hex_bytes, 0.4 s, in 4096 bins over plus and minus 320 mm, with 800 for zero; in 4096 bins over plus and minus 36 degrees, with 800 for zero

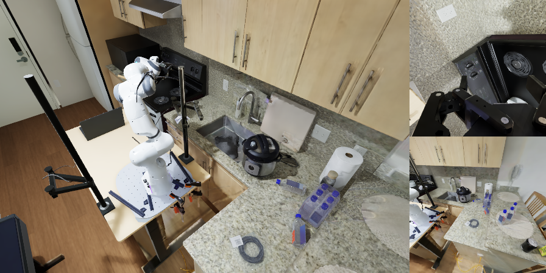R -290 735 1603, 50 56 66, -68 72 -10, 88. Camera 1353, 0 66 75, 100 0 0

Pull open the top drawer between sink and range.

8F0BBE9E578779E466001
